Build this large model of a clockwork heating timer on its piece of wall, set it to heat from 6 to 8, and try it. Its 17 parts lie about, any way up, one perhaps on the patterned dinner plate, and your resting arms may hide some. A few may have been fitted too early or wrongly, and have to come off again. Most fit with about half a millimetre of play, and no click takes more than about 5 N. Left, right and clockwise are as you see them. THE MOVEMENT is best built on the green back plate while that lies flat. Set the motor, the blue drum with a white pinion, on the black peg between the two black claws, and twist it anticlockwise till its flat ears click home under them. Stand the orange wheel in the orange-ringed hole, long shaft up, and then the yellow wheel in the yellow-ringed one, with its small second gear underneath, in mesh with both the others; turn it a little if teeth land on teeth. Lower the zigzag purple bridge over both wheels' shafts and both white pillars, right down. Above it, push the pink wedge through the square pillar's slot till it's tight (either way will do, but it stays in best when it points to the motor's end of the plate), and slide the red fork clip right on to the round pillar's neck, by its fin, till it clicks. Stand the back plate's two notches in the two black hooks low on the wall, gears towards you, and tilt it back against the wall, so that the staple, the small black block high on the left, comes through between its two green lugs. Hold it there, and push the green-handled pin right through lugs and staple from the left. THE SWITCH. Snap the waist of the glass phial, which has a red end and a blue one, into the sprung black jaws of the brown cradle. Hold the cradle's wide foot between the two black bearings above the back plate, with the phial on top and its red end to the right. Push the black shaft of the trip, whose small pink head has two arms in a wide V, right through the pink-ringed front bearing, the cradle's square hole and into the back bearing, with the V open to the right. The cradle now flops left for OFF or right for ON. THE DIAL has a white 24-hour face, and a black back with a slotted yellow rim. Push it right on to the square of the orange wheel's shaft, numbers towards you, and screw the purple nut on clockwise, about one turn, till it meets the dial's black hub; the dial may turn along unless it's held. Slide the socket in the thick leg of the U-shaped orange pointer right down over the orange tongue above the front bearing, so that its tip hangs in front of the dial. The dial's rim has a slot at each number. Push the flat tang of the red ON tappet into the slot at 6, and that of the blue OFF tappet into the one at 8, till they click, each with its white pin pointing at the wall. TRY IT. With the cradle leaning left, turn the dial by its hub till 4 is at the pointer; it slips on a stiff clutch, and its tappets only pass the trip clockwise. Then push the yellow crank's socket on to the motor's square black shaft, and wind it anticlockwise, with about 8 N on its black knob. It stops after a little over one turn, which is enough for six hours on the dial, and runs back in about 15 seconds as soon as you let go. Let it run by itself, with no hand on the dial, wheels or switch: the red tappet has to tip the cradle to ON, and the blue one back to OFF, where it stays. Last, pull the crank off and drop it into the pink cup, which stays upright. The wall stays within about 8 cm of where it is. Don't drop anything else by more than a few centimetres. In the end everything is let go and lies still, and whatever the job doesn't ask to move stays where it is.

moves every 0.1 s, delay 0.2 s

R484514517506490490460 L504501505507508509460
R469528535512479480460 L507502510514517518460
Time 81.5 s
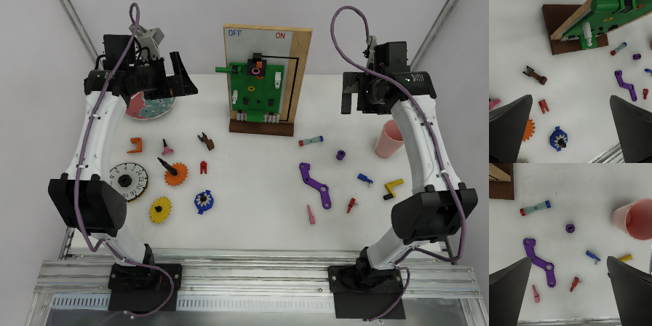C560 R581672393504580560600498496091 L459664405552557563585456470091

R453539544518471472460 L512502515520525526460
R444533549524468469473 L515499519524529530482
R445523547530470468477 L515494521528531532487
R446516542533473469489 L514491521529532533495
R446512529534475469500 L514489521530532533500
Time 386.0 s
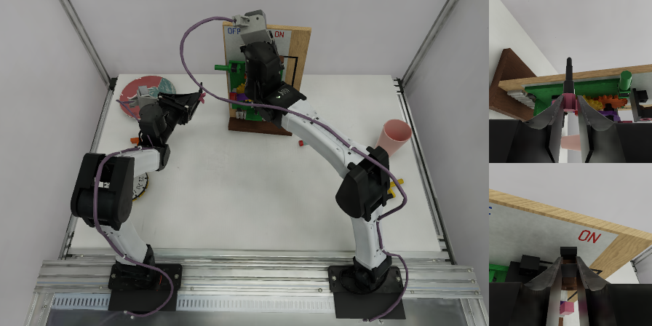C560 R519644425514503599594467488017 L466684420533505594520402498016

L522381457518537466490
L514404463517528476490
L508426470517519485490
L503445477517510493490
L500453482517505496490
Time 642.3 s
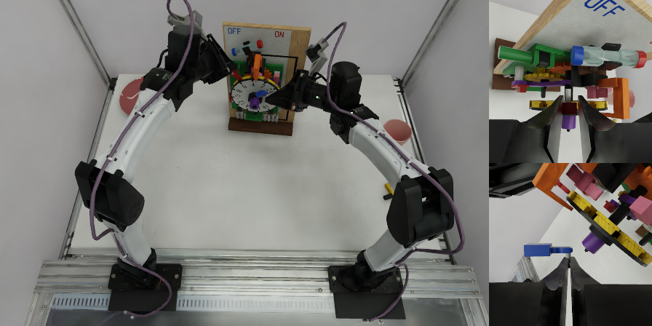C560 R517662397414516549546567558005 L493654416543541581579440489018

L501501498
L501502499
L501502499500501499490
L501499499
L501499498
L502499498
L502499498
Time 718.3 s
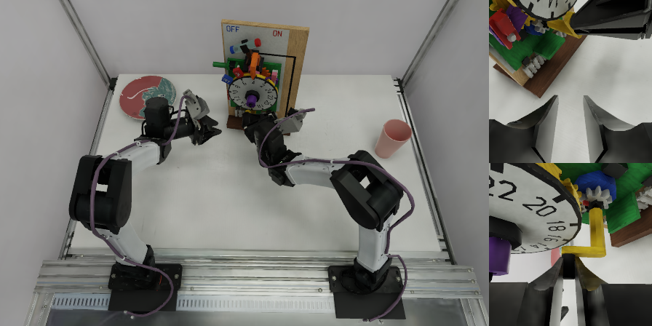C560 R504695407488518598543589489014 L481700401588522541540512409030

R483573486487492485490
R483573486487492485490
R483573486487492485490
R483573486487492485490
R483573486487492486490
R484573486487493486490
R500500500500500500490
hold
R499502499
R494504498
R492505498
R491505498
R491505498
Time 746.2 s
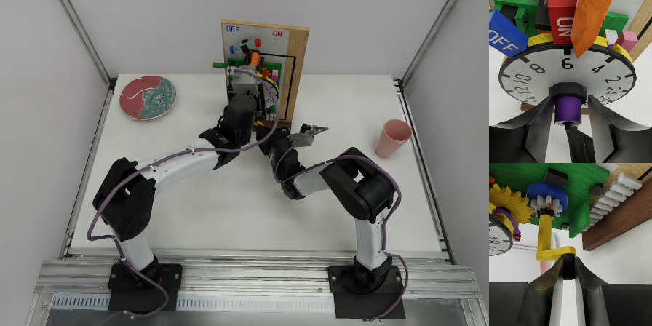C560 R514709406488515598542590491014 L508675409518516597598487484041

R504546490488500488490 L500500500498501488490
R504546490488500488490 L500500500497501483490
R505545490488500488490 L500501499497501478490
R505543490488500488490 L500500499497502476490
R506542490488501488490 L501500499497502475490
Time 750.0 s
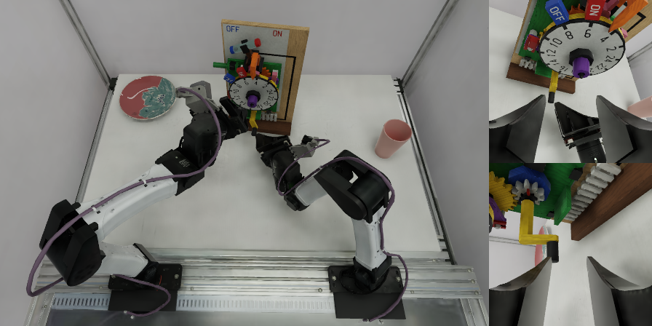C560 R516714399487515598542590491042 L492668389523519595587451488060

R498487494500488509500 L466538480484505517500
R498488495500486510500 L464538479484506517500
R498489495499483511500 L456539478482506519500
R496488495500485510500 L463532481486504515500
R494487495500484510500 L466532478485505515500
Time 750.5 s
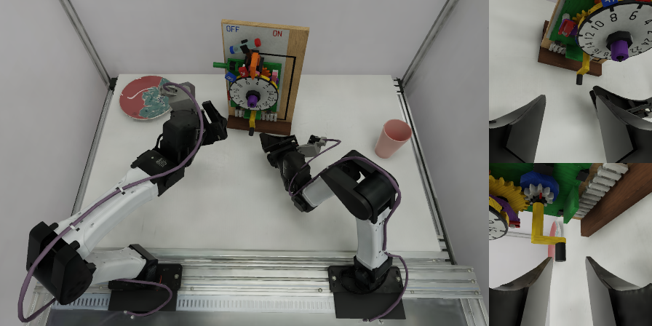C560 R519712398478512597532595495041 L476674385521535591593464492060

R492486494500483511500 L466532477485506515500
R493487495500482512500 L458532476483506517500
R494490495500485509500 L464526480486504514500
R492493496499484509500 L466524479486506514500
R490496497499483509500 L467522478486507513500
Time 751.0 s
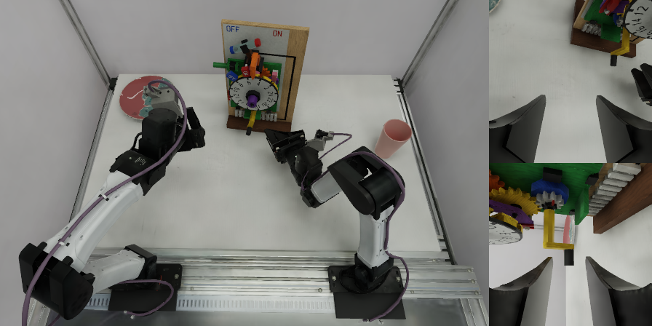C560 R521708400468508594522598499041 L463679381517548586597475495060

R491498500498482510500 L463520478486507514500
R491500502498485508500 L467514481489505511500
R488498502498485508500 L474511482490506510500
R485495500499485508500 L479510483491507509500
R487495501500486507500 L479510485491506508500
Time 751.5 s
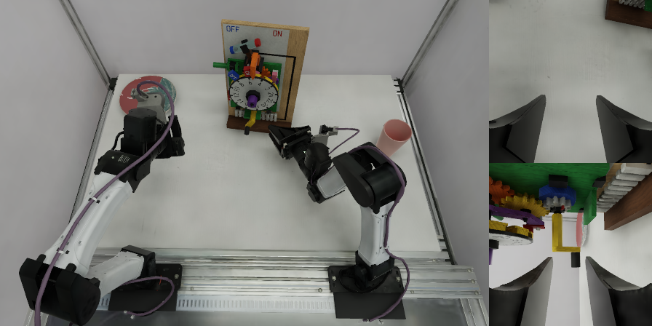C560 R523707402458504591511599501041 L450685376511560579599487496060

R489497501499488506500 L482509486492505507500
R490498500499489505500 L486508487493504506500
R490497499499490504500 L489507488494504505500
R490498499499490503500 L490506489495504505500
R491498500499491503500 L490505490495503504500
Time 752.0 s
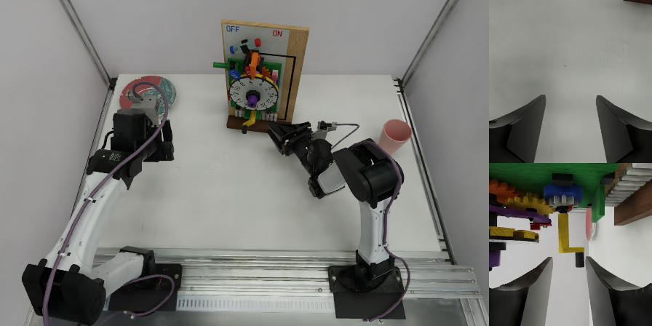C560 R522706404451500587504600502041 L443687374509566574600495493060

R491499500499491503500 L490504490495503504500
R491500500499492503500 L490504490495503503500
R491501499499492502500 L493504491496503503500
R491501498499493501500 L496504492496503502500
R492500497499494501500 L499503493497503501500
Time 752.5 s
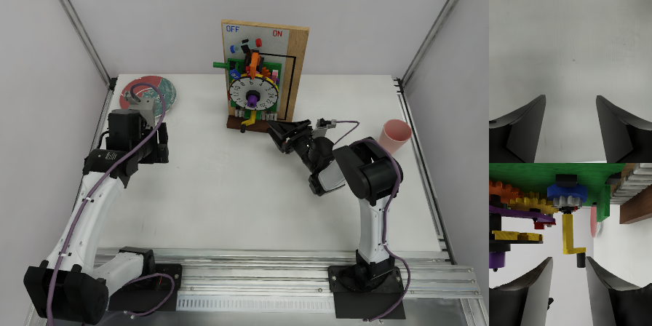C560 R522705405447498585500600502041 L439688372507569572600499492060

R492500497499494500500 L500503493497502501500
R492500497499494500500 L500502494497501501500
R493501498499495500500 L500502494
R495502499499497500500 L500502495
R498504499 L500502496
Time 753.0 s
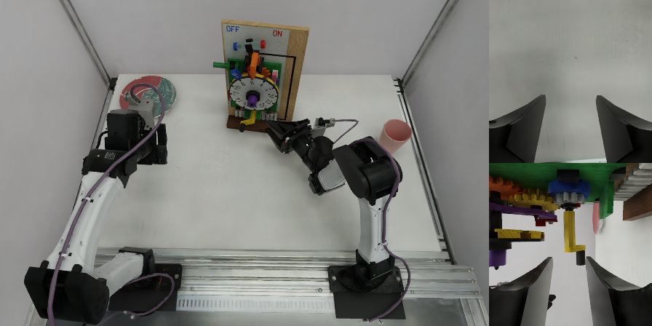C560 R521704405445497583499600503041 L438689371507570571600499491060

R499505500 L500502497
R500504500
R501504501
R501503500
hold
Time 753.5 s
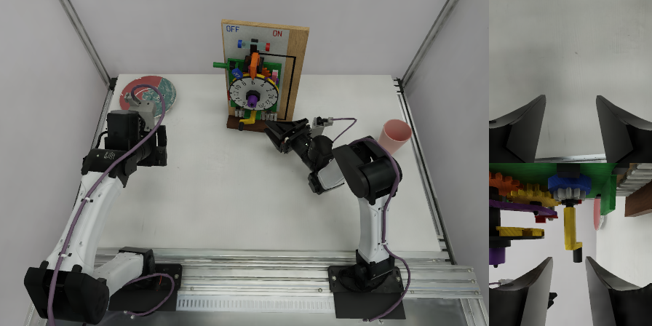C560 R520704404443498582499600502041 L438689370507572569600500490060

hold
hold
hold
hold
hold
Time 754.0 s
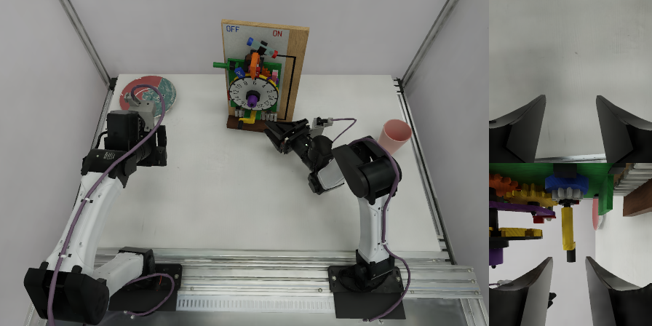C560 R520705405443498582499600502041 L438689370507571570600500490060

hold
hold
hold
hold
hold
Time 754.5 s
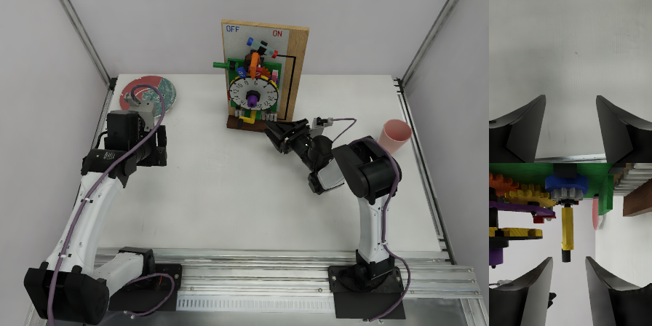C560 R520705405443498582499600502041 L438689370507571570600500490060

hold
hold
hold
hold
hold
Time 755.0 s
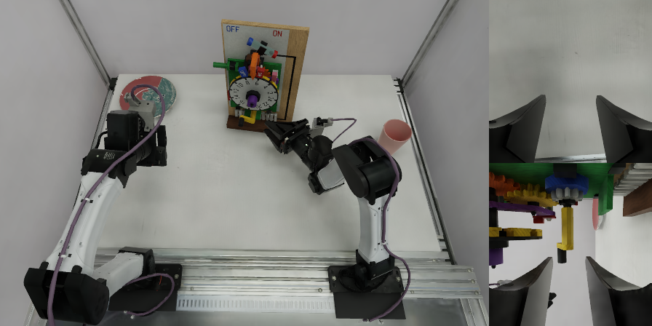C560 R520705405443498582499600502041 L438689370507571570600500490060

hold
hold
hold
hold
hold
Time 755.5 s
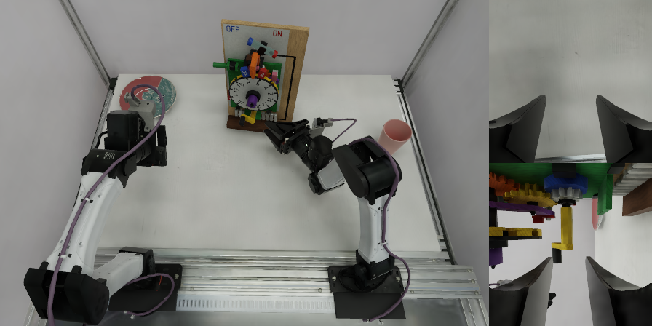C560 R520705404443498582499600501041 L438689370507571570600500490060

hold
hold
hold
hold
hold
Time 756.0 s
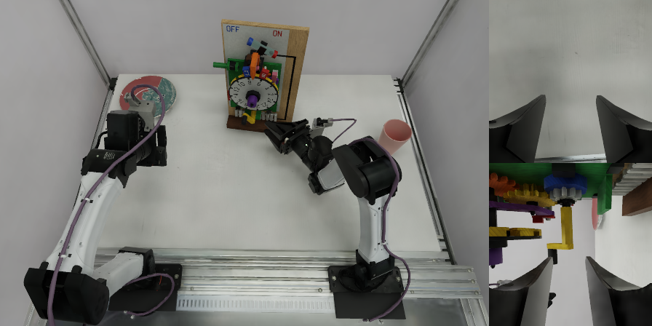C560 R520705404443499582499600501041 L438689370507571570600500490060

hold
hold
hold
hold
hold
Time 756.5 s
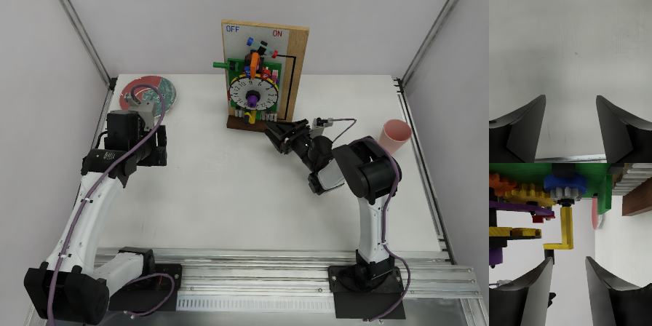C560 R520705404443499582499600501041 L438689370507571570600500490060

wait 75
R497499499501503492495
R494498497503506485495
R492497496504509478500
R490494495505510475500
R489498494505511473500
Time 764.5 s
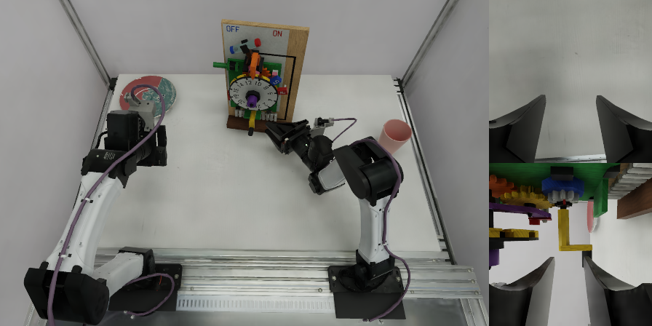C560 R520705404446502584508600503036 L438689370507571570600500490060

R492505495504513471500
R494511497502514470500
R495512497502514469500
R496508499503514469500
R497503501504514470500
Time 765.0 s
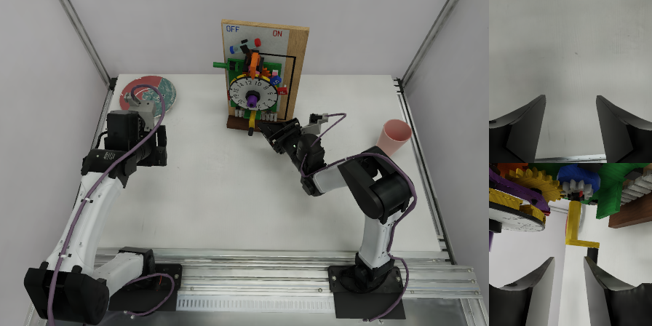C560 R515702401455508589534594508036 L438689370507571570600500490060

R496498503506514471500
R496495504506514471500
R496495504506514471500
R496495504506514471500
R497497504506515470500
